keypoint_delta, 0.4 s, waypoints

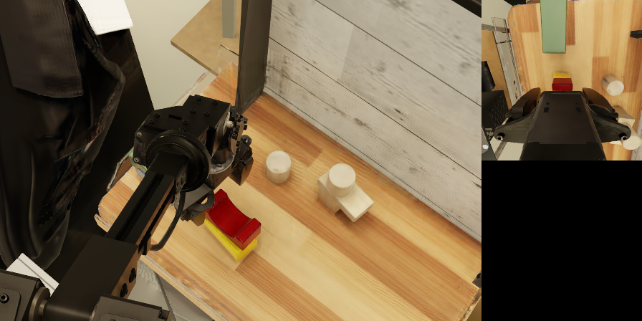R -26 685 266, 0 100 0, 67 1 74, 51. Camera 770, 0 91 40, 100 0 0

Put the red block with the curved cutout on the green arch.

R504535496499502500505499507
